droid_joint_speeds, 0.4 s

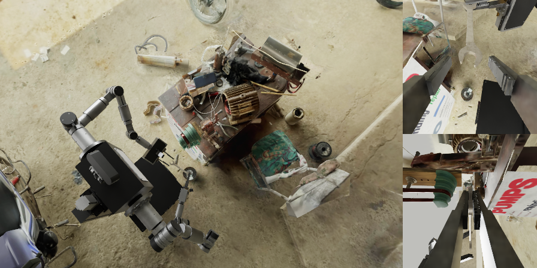R joints -78 53 -16 -81 76 -76 49, 275 -204 117, 84 54 -1, 0 -1 -100, 5. L joints 17 77 41 -115 16 36 -90, 240 -50 123, 19 -77 -61, -97 -23 -1, 47. Camera 260 -331 1746, 16 17 -97, 73 -68 0

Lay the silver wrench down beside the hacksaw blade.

[0.00, 0.00, 0.00, 0.00, 0.00, 0.00, 0.00, 1.00, 0.01, 0.02, -0.01, 0.03, 0.00, -0.01, -0.01, 0.51]
